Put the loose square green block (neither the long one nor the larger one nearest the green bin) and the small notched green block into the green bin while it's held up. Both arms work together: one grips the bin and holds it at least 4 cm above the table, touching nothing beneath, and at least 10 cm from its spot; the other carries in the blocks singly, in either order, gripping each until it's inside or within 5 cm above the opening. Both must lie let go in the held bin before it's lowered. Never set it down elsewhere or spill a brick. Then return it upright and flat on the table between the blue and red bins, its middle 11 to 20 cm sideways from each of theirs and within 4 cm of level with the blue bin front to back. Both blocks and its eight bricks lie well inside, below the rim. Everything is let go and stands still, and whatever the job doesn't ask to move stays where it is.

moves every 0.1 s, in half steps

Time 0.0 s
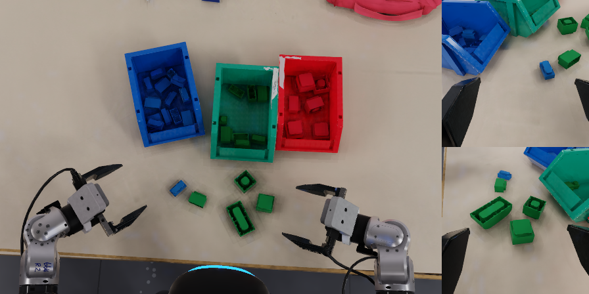C573 R527748294410530531532497595082e563730234 L457749304578532553552513416082e426731237

R494504505495498490468 L512484505496490502460
R487508509492496483468 L525466512492480505460
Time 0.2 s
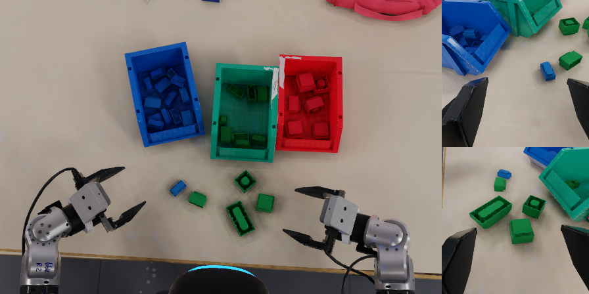C573 R527748294411533531532498595063e563729234 L458748304576533555555512417059e426730237

R479514512487492471480 L540452517489470507460
R475518512485492467495 L546446522489464507475
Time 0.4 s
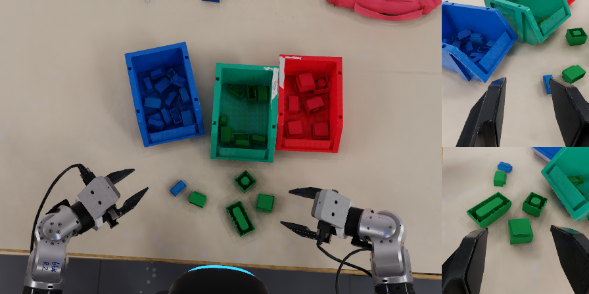C573 R525748296413541527529498596052e564728237 L461743306570536562562511423032e426730237

R475520512485492463500 L550454522485462507488
R477522512485492463500 L548462522483464508500
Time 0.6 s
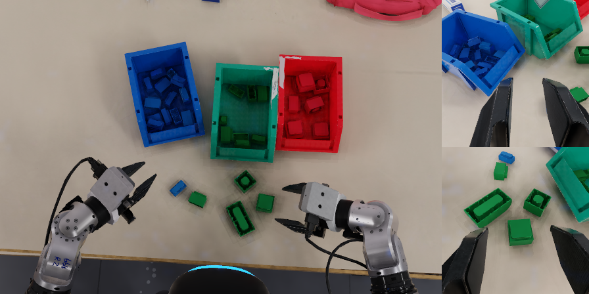C573 R522749297417551523526499597052e565726242 L466737309562538569571511430025e427732243

R479524512485494463500 L546478518479464508500
R479524512485494463500 L544490516477462508500
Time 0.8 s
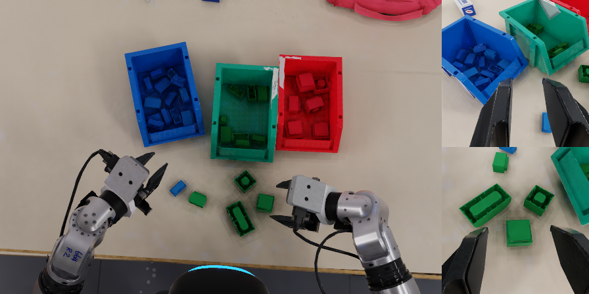C573 R520751299422560519523500597052e565725246 L471733313553541574579508440025e432735253

R485522507487496469500 L542504516475462510500
R491518507490496475500 L543512512475468512500
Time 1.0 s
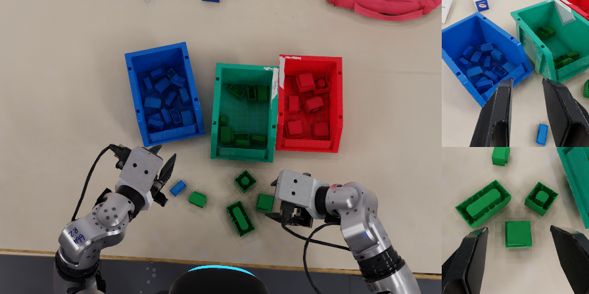C573 R519752300428567515522502598052e565724251 L475732315541546579587507450025e438736263

R496512502495500484500 L550514516475470508500
R498506502497500492500 L558512521474468500500e514464563
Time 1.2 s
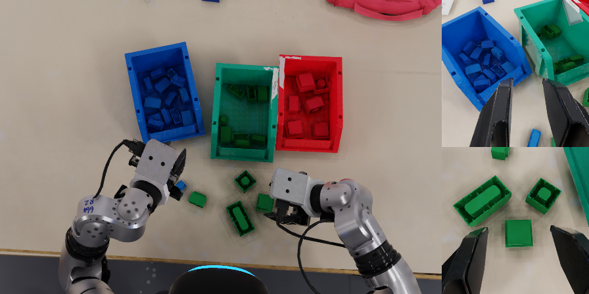C573 R518753300430571513521503598052e564723252 L479732317533551579591506458025e440733269

L553520527476464500500e527472556
R502498504 L549526528478464500500
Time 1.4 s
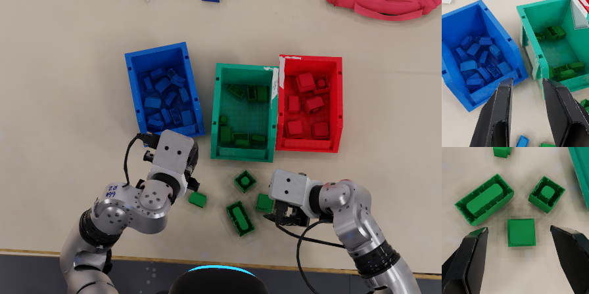C573 R518754299431571512521503598052e564723252 L484733320525556579595503468025e442731274

R503496506 L534522519484474499500
R503496506 L522518520490478503500
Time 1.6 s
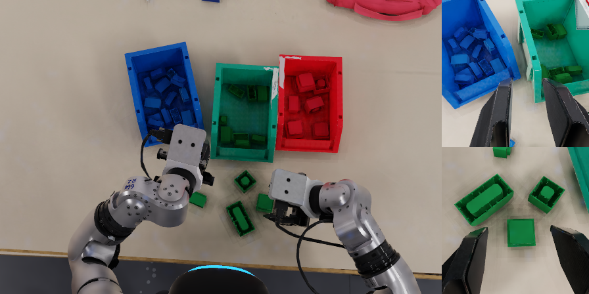C573 R518754299431571513521503598052e564723252 L488735321520560577597501474025e444729277

R503498506 L520514520494480503500
R502498504 L522512522494480501500
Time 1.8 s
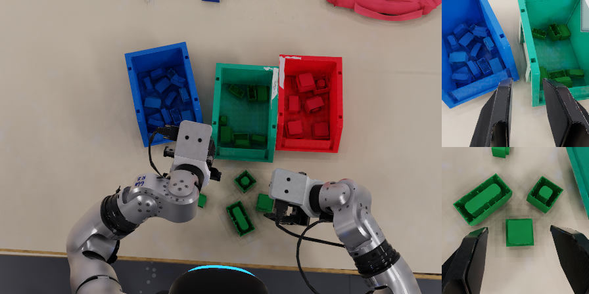C573 R518753300431571513521503598052e564723252 L490736323515562577598502480025e445726280

L520512518494482501500
L513508513496488500500
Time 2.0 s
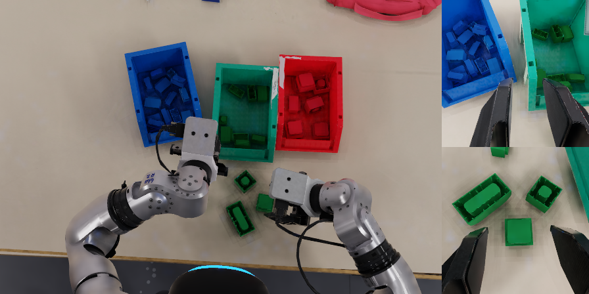C573 R518753300431571513521503598052e564723253 L491737324511563577599502484025e445724282

L511506511498490500500
L511504511498492498500
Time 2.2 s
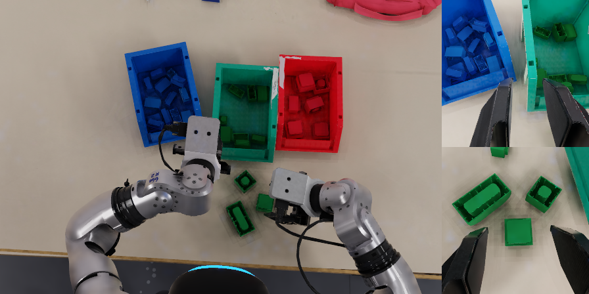C573 R518753300431571513521503598052e564723253 L492738325509565576599501487025e446723283

L513500513500490498500
L513500513500490498500
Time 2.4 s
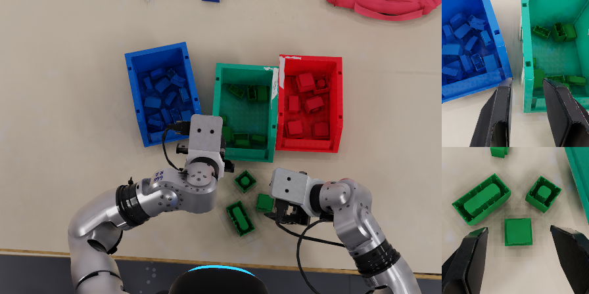C573 R518753300431571513521503598052e564723253 L493739325507565575599501489025e447722284

L511500513500492500500
L507498509
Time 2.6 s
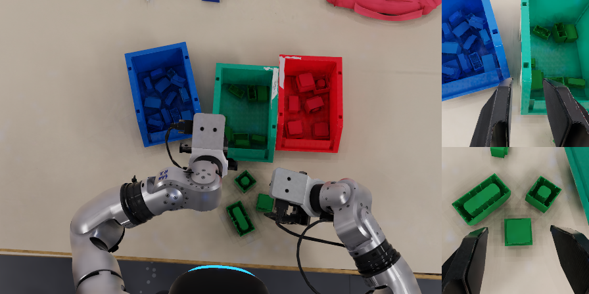C573 R518753300431571513521503598052e564723253 L494740326506566575600501492025e448722284

L503494508
L503490508
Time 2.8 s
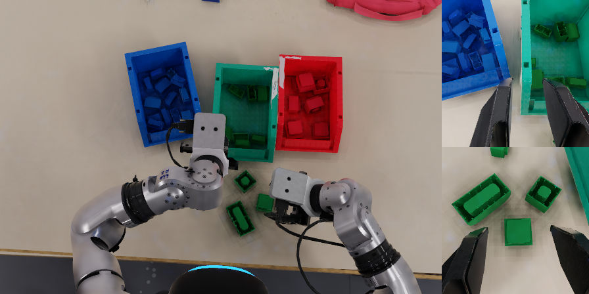C573 R518753300431571513521502598052e564723253 L494740326505567574600501492025e448722284

L503488508
L503488506
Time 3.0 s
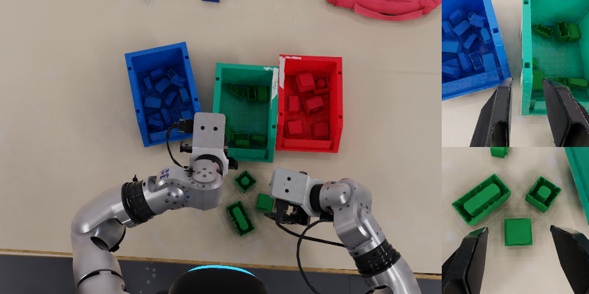C573 R518753300431571513521502598052e564723253 L494740326505567575600501492025e448722284

L503488506
L502490504
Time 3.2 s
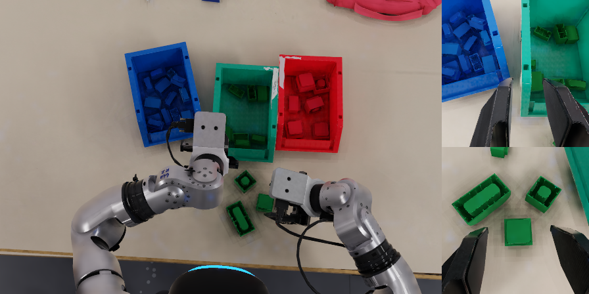C573 R518753300431571513521502598052e564723253 L494740327505566575600501492025e448721285

L502494504
L502496502
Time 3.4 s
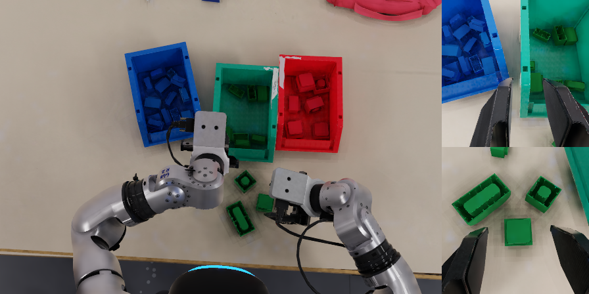C573 R518753300431571513521502598052e564723253 L494739327505566575600501492025e449721285

hold
hold
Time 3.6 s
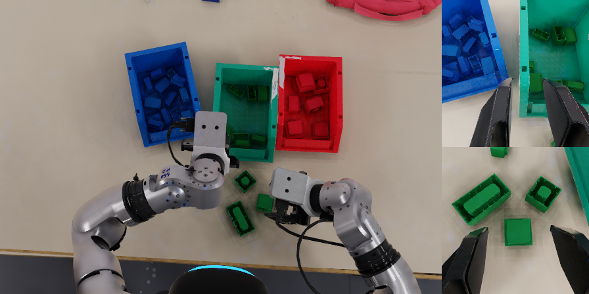C573 R518753300431571513521502598052e564723253 L495739327505566575600501492025e449721285

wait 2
R498518500 L499518516
R496532502 L501534530
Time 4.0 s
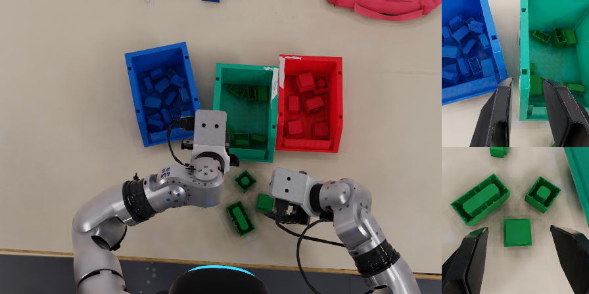C573 R518754300431571514521502598052e564724252 L495740329505565576600500492025e449721285

R498532500 L500532526
R498530498 L500534522
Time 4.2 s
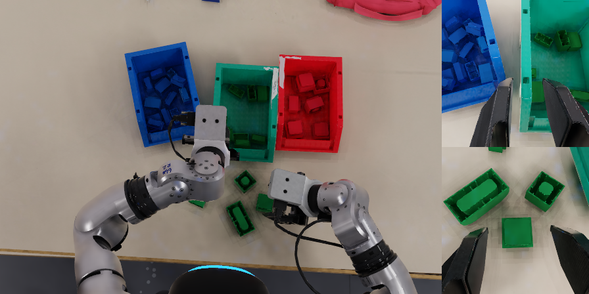C573 R518757300431571514521502598052e563725252 L495743331505565576600501493025e450722285

R498528498 L500532520
R496528498500500502500 L500532518
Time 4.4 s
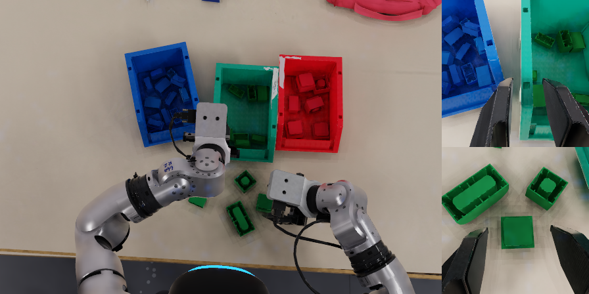C573 R518759301431571514521502598052e563725252 L495745333505565576600501493025e450722285

R498522498 L499524512e509516493
R498518496 L501520510e509516493
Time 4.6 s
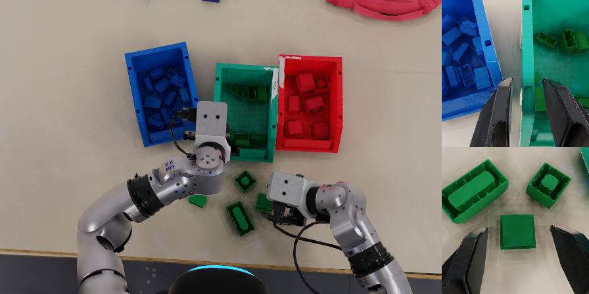C573 R518761301431571514522502598052e562726252 L495747334505565576600501492025e451723284

R498516496 L499518510
R496518496 L495514512
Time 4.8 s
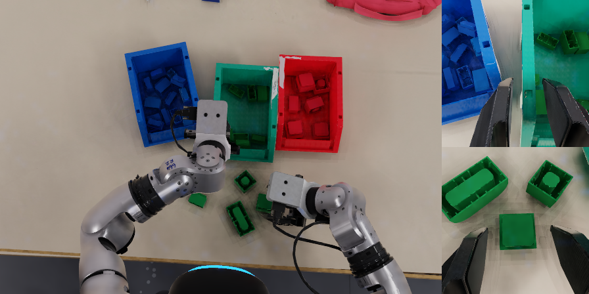C573 R518762301431570514522501598052e562727251 L495748335505565576600501493025e452724284

R496516496 L499518510
R498516496 L501518510
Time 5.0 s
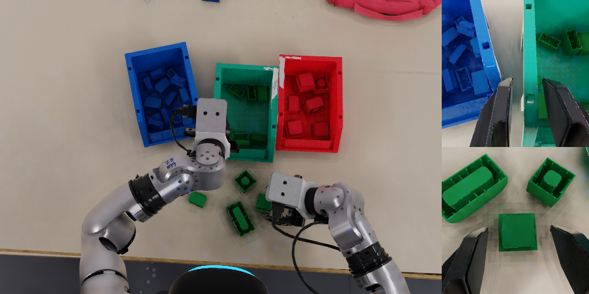C573 R517763301431570514522501598052e562727251 L495749336505565576600501493025e452724284

R498516496 L501516508
R498512496 L502510504
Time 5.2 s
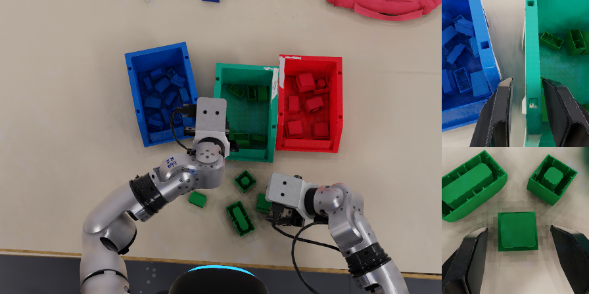C573 R517764301431571514522501598052e561727251 L495751337505566575600501493025e452724284

R497508494 L502504500
R497504494498500500460 L504502498502500500475
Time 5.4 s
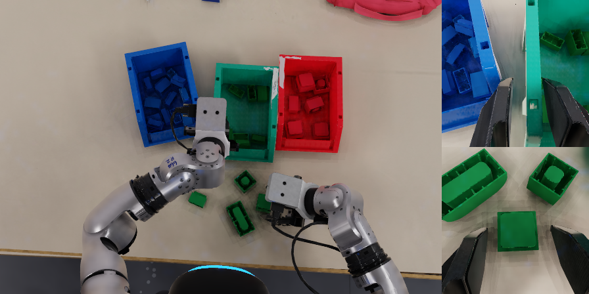C573 R517764301431571514522501598045e561727251 L495751337505565576600501493019e453724284

R497504494498500500460 L504500498502502500475
R498504496498498500462 L502502498500502500488
